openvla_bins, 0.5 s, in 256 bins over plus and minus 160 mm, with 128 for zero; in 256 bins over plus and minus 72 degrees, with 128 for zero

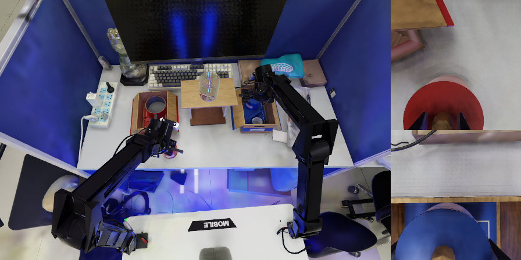R 276 -146 922, 2 3 100, 100 -1 -2, 70. L -115 61 816, 17 6 98, 93 32 -18, 24. Camera 833, -2 -44 -90

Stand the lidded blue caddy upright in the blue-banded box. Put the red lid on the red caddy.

128 129 129 128 128 128 159 127 127 127 128 128 127 254
